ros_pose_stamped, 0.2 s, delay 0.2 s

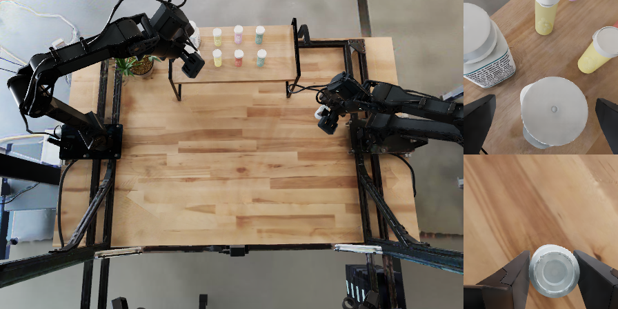R 91 -305 52, 22 36 -91, 85 -53 0, 31. L 219 132 217, 38 -43 -82, -74 -67 1, 73. Camera -261 15 983, 21 0 -98, -2 -100 0
right_pose: {position: {x: 0.0913, y: -0.3054, z: 0.0521}, orientation: {x: -0.853, y: -0.475, z: -0.190, w: 0.106}}
right_gripper: {position: 0.0311}
left_pose: {position: {x: 0.2190, y: 0.1321, z: 0.2175}, orientation: {x: 0.871, y: -0.388, z: 0.273, w: 0.125}}
left_gripper: {position: 0.0727}

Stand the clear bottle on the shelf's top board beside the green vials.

right_pose: {position: {x: 0.0916, y: -0.3055, z: 0.0520}, orientation: {x: -0.853, y: -0.473, z: -0.192, w: 0.107}}
right_gripper: {position: 0.0188}
left_pose: {position: {x: 0.2156, y: 0.1368, z: 0.2274}, orientation: {x: 0.867, y: -0.394, z: 0.277, w: 0.128}}
left_gripper: {position: 0.0732}
